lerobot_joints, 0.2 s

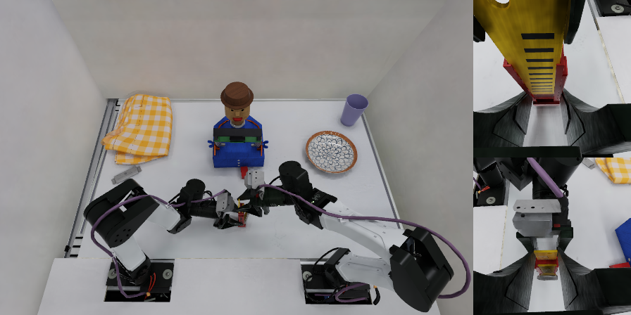R joints 41 67 35 8 -44 -19, 178 -8 162, 4 96 -29, 100 -3 1, 30. L joints -41 99 22 55 49 18, 177 -10 47, -4 -97 -26, -100 4 -1, 40. Camera -139 -17 935, 53 2 -85, 1 -100 -2
{"right_j1.pos": 40.9, "right_j2.pos": 66.8, "right_j3.pos": 34.5, "right_j4.pos": 7.9, "right_j5.pos": -43.8, "right_j6.pos": -19.3, "right_grip.pos": 31, "left_j1.pos": -41.3, "left_j2.pos": 98.8, "left_j3.pos": 21.6, "left_j4.pos": 54.9, "left_j5.pos": 49.0, "left_j6.pos": 17.9, "left_grip.pos": 42}

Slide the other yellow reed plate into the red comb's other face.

{"right_j1.pos": 40.0, "right_j2.pos": 66.7, "right_j3.pos": 34.0, "right_j4.pos": 6.5, "right_j5.pos": -43.9, "right_j6.pos": -20.4, "right_grip.pos": 60, "left_j1.pos": -41.3, "left_j2.pos": 98.8, "left_j3.pos": 21.6, "left_j4.pos": 54.9, "left_j5.pos": 49.0, "left_j6.pos": 17.9, "left_grip.pos": 31}
